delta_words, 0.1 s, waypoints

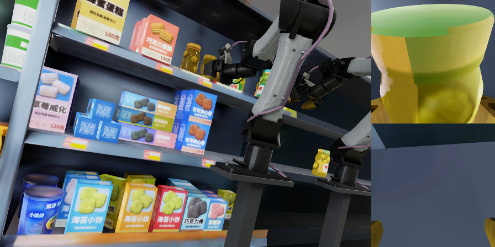R 474 -214 1028, -39 57 72, 89 2 46, 94. L 37 -218 898, -81 17 57, 58 1 82, 62. Camera 91, 0 -1 100, 97 -23 0

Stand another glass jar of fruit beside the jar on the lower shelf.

R right 0 L up 13 away 5 tipaway 2 close 17
